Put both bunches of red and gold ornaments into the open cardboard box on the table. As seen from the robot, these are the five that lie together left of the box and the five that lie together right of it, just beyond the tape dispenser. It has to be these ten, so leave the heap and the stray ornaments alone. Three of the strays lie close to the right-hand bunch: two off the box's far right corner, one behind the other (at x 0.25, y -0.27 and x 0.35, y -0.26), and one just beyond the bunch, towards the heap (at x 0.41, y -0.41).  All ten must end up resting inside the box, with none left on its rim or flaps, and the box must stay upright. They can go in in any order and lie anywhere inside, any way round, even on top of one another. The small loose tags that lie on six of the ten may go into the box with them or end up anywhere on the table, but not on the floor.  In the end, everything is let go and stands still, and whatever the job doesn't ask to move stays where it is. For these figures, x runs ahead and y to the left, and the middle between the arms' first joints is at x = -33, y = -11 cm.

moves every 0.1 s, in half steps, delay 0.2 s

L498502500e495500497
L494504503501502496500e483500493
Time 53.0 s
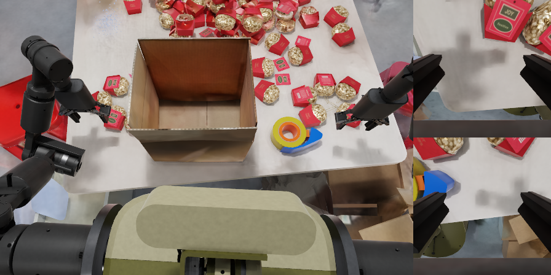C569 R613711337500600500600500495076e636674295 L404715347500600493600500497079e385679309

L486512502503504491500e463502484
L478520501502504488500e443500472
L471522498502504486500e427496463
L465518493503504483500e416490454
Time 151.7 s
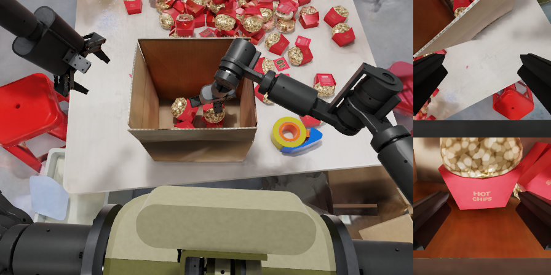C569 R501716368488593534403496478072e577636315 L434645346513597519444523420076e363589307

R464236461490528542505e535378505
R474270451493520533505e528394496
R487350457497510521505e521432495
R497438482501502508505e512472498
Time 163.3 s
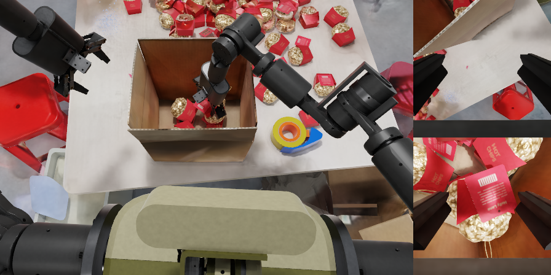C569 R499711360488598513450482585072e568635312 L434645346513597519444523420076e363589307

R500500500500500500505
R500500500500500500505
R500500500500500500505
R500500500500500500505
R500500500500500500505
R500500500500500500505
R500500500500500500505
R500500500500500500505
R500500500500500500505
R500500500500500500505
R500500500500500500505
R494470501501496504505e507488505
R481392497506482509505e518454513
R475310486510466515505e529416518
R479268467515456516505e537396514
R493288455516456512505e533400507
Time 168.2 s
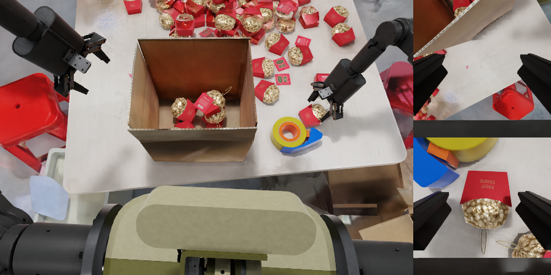C569 R592725359480597486464506593072e641627309 L434645346513597519444523420076e363589307

R502500502500500500505
R500500500500500500505
R500500500500500500505
R500500500500500500505
R496504499500500500505
R496508499500500500505
R496510499500500500505
R496510499500500500505
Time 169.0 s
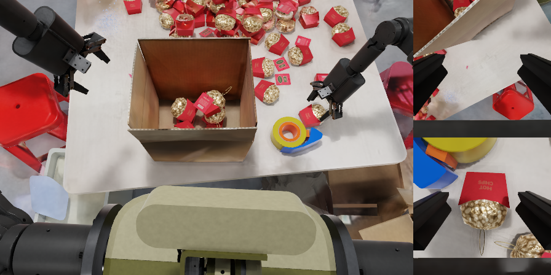C569 R592725359480597487464505593072e640627309 L434645346513597519444523420076e363589307

R496510499500500500505
R496508499500500500505
R496506499500500500505
R498506498500500500505
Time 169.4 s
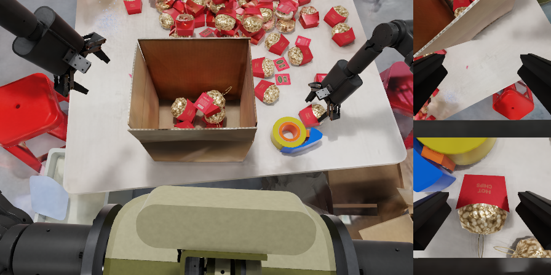C569 R590726359479597487464505593072e640628310 L434645346513597519444523420076e363589307

R498506498500500500505
R498506498500500500505
R498506500500500500505
R498504500500500500505
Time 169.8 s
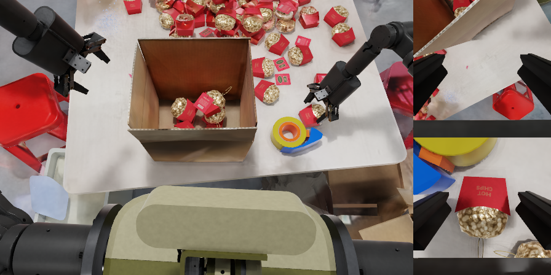C569 R590728358479597487464505593072e640629310 L434645346513597519444523420076e363589307

R498504498500500500505
R498504498500500500505
R498504500500500498505
R500504500500500498505
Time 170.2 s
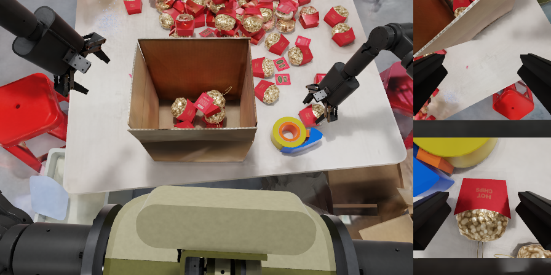C569 R589728358479597487464505593072e639629310 L434645346513597519444523420076e363589307

R498504498500498500505
R498504500500500500505
R498504500500500500505
R500504500502500500505
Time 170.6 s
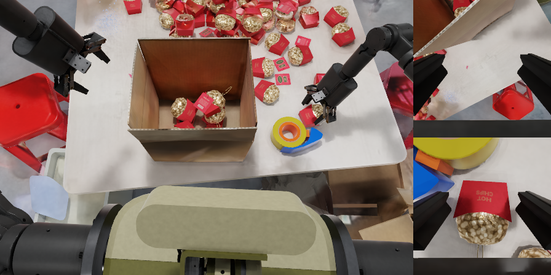C569 R588729358480597486463505593072e639629310 L434645346513597519444523420076e363589307

R500504500500500500505
R500502500500500500505
R498500500500500500505
R500500500500500500505
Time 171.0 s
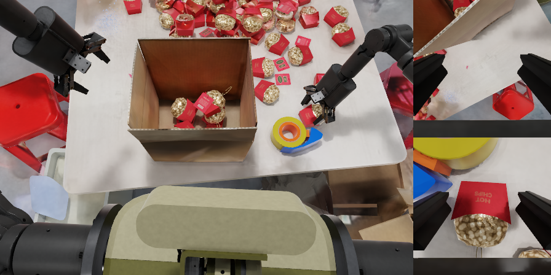C569 R588730358480597487463505593072e638630310 L434645346513597519444523420076e363589307

R500500500500500500505
R500500500500500500505
R500500500500500500505
R500508498500500500505
R497516496500502500505
R499518496500502500505
R500516498500500500505
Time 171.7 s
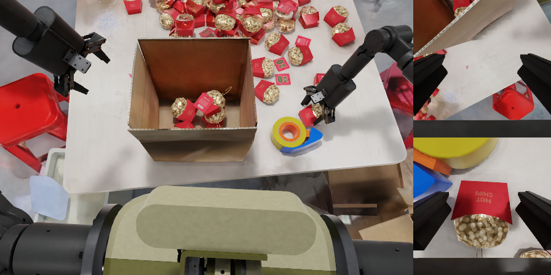C569 R588731358480597487463505593072e639630310 L434645346513597519444523420076e363589307

R498514498500500500505
R498512498500500500505
R498510498500500500505
R498504498500500500484
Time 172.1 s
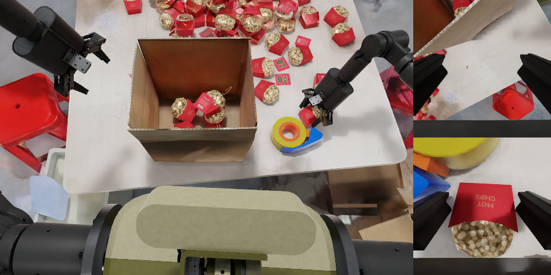C569 R588734357480597487464505593072e639632310 L434645346513597519444523420076e363589307

R500500500500500500484
R500500500500500500486
R500502500500500500490
R500502500500500500490
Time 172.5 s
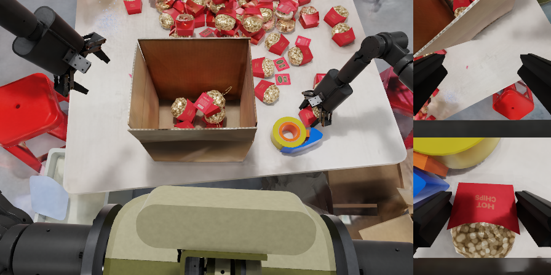C569 R588735357480597487464505593067e639632310 L434645346513597519444523420076e363589307

R500500500500500500490
R502488502
R505476503
R505472503
R505476503
R502490502
hold
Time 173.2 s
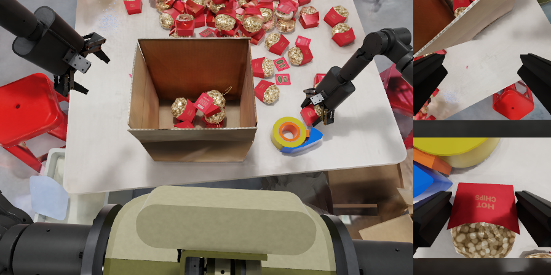C569 R589732357481597487464505593067e639631310 L434645346513597519444523420076e363589307

hold
hold
R479472507502494502490e494490503
R424400520509480507490e474464514
R365312527520462511490e451428522
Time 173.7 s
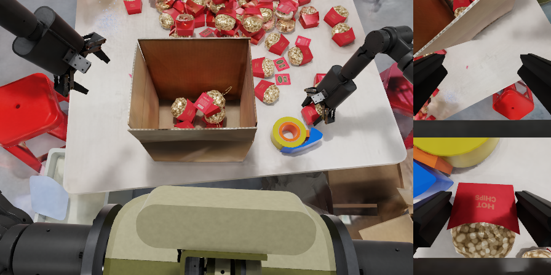C569 R588730358481597487463505593067e638628310 L434645346513597519444523420076e363589307

R337250509528446508490e429402523
R338222477533440503490e415384515
R359224443538438496490e411376500
R395262423537444490490e417386487
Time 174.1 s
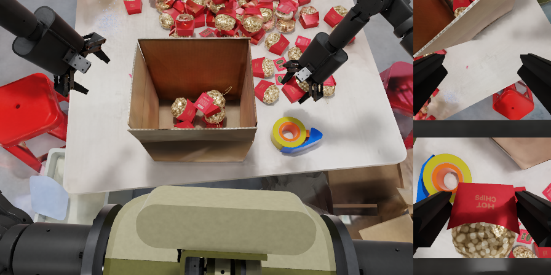C569 R560688360477597495437489577067e627614314 L434645346513597519444523420076e363589307

R430322426531458489490e432408480
R461394447521474493490e459444484
R487462482510490496490e487480492
R500494498
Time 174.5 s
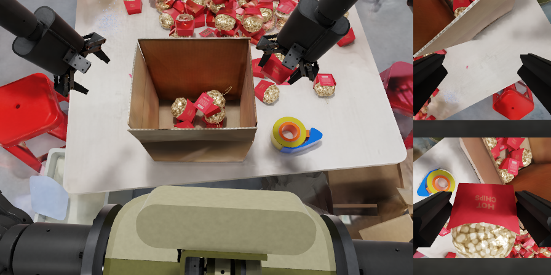C569 R540643345482598511413479545067e612593312 L434645346513597519444523420076e363589307

hold
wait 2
R473502498499496504490e483510507
R409510488492488513490e440534519
R343520470485480523490e397558526
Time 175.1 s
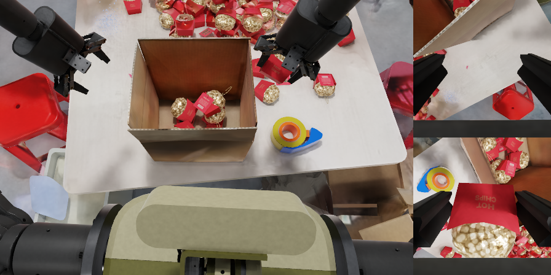C569 R538640344482598513412478542067e608592312 L434645346513597519444523420076e363589307

R317524446480476525490e376570520
R334526433475478524490e382568506
R395516450482486517490e425546500
R456508477491494507490e467520499
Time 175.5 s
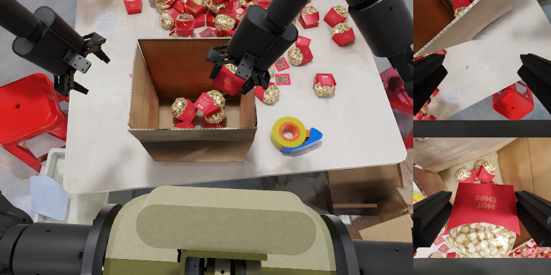C569 R507644336466594498411468532067e590602316 L434645346513597519444523420076e363589307

R491502495
hold
hold
hold
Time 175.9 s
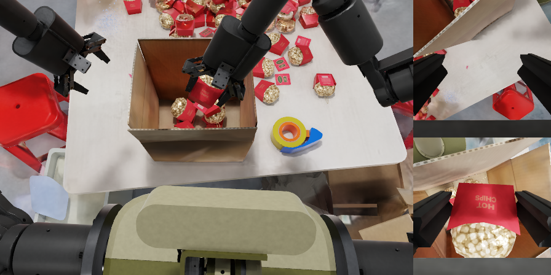C569 R497646332461592491411466531067e581608316 L434645346513597519444523420076e363589307

R497530509497504496490e494514501
R490608528488510490490e478554503
R489702536481514483490e462598502
R499768518478514473490e452626493
R516780487479510469490e446624478
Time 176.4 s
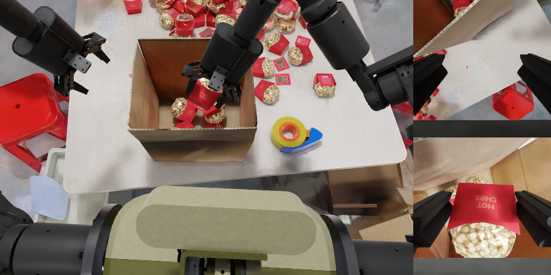C569 R496661336465593488411472537067e578615315 L434645346513597519444523420076e363589307

R526742461483504470490e453604473
R522652462489500480490e468566477
R509556482495498493490e486524490
R501510496
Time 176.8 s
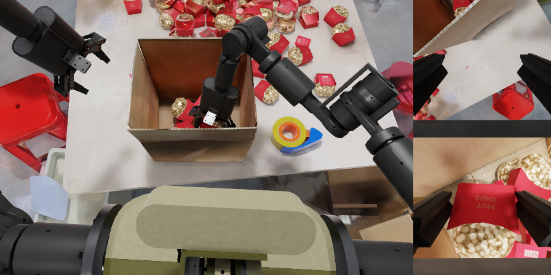C569 R500714333484596476411496545067e570637312 L434645346513597519444523420076e363589307

hold
hold
hold
hold
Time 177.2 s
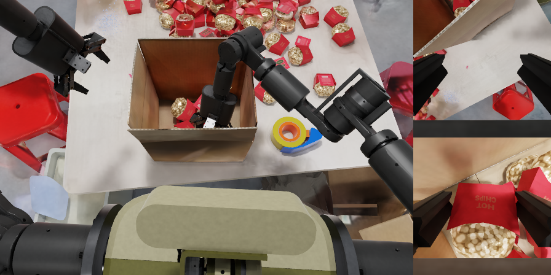C569 R500718332486596475410498543067e568640311 L434645346513597519444523420076e363589307

R498502500
R500504500
R500504500
R500506500
R500506500
R500506500
R500504500
R500502500500500500514
R500502500500500500512
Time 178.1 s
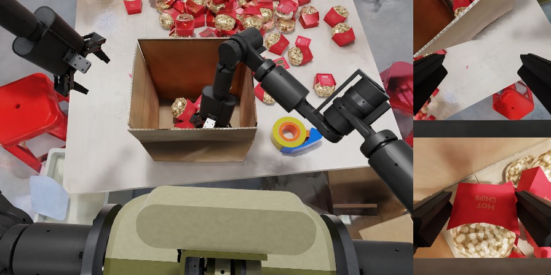C569 R500718332485596475410498543067e568640311 L434645346513597519444523420076e363589307

R500502500500500500510
R500500500502500500507
R500500500500500500505
R500500502500500500505
